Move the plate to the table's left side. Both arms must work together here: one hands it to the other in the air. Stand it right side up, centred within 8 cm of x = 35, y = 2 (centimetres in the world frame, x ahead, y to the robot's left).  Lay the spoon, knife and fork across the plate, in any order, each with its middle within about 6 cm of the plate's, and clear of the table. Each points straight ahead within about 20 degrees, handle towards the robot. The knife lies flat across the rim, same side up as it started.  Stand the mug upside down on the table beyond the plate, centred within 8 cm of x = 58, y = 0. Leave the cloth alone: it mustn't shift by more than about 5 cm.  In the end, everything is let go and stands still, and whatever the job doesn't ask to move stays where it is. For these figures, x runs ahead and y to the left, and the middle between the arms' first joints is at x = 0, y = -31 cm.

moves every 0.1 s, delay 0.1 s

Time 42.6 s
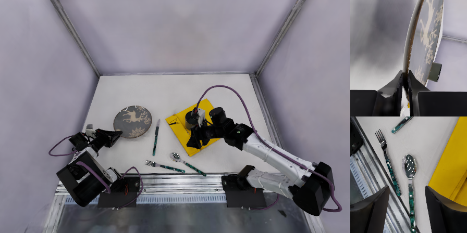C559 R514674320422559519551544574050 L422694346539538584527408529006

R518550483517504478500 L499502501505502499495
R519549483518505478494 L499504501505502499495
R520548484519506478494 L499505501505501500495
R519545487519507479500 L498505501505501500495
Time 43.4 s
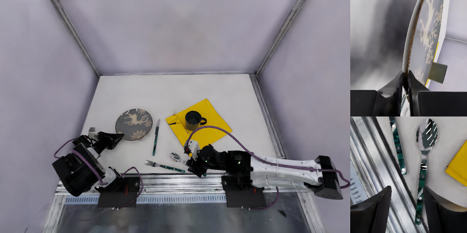C559 R514688296430568524543513589044 L422702345540539583525408531006

R518523523511514489500 L495513501503499502495
R518523523509513489500 L494512502503499503495
R518523521508511489500 L493508503504498503495
R518523520507510489500 L493506503504498504495
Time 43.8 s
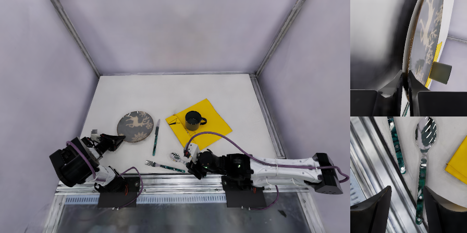C559 R514688296431567528546509588044 L423707344540540582525409532006

R518523519507510489500 L493503503504498503505
R517523518507510489500 L494501501502498502500
R517523517507509489500 L495501501
R517523518507509489500 L496501500
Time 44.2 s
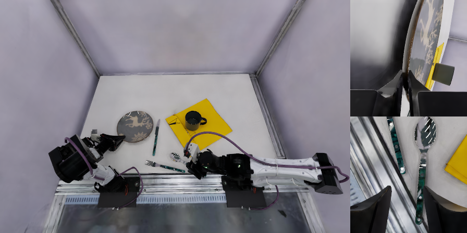C559 R514688296432567529546509588044 L422708345539539583527408530006

R517522518507510490500 L495501500
R517523518507509489500 L496499501501498501514
R517523517507509489500 L496498501501498501513
R518523518507509489500 L497495502501498501524
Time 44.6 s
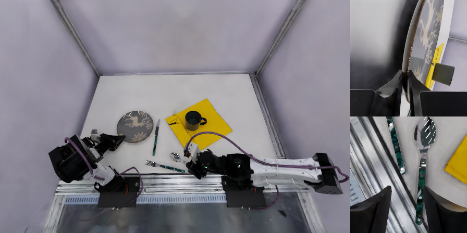C559 R514688296432567529546509588044 L422708345539539583527408530013

R518523518507509489500 L498492503500498501514
R518523518507509489500 L498492502500498501510
R518524517507509489500 L498496500
R517523517507509489500 L492501493497498499500
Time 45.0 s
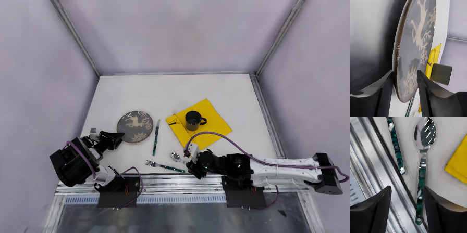C559 R514688296432567529546509588044 L422705346539536585528408527033

R518523517507509489500 L487502487497498499500
R518523518507509489500 L481502480
R518523518507509489500 L476499477
R518524518507509489500 L482496478
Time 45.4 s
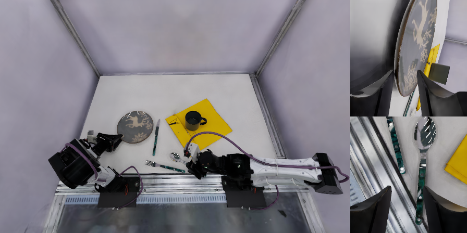C559 R514688296432567529546509588044 L418704343537537585526408529033

R517524517507509489500 L490494480498502500500
R517523517507509489500 L497482485497503499500
R517523518507509489500 L497470489497502499500
R517523518507509489500 L496463493497501499500
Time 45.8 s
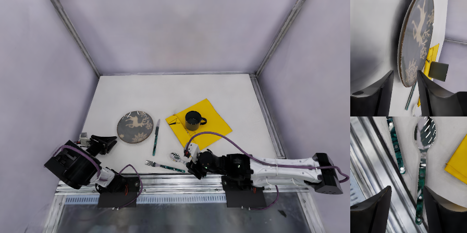C559 R514688296432567529546509588044 L413700339537536586527408527033

R517523518507509489500 L497465493497501498500
R517522517507509489500 L500474492495500496500
R517522518507509489500 L501482491494499495500
R517522518507509489500 L501485492495499496500
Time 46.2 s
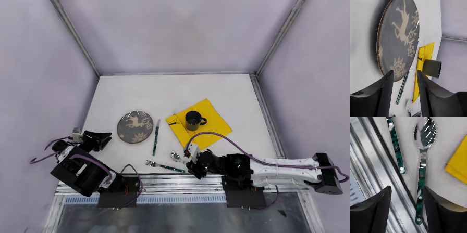C559 R514688296432567529546509588044 L410688339537536586530408525033

R517522518507509489500 L499487493496499497500
R517522517507509489500 L498489495496499498500
R517522517507509489500 L498491495497499498500
R516519517507509491500 L498493496497499499500
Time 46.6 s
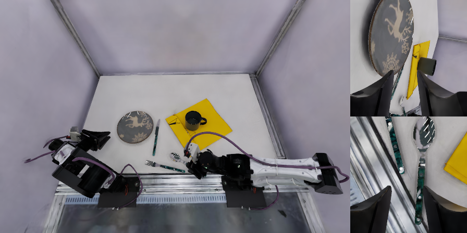C559 R515689296432567529547509588044 L410684339538536585528408527033

R515517516507508491500 L497495496497499499500
R515516516506508492500 L496496496
R514515515506508492500 L496501496
R514515515506508492500 L496506496
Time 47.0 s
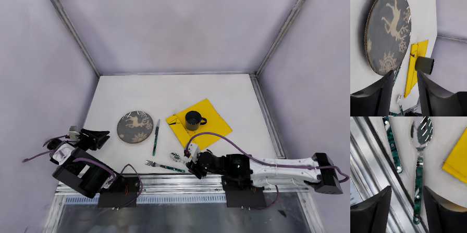C559 R515689297433568530548508588044 L410682338539536585527408527033

R514516514506507492500 L497506497
R514515515506508492500 L497506497
R514515515506508492500 L497506497
R514515514506507492500 L497506497
R514515515506507492500 L497506497
R514515515506507492500 L497506497
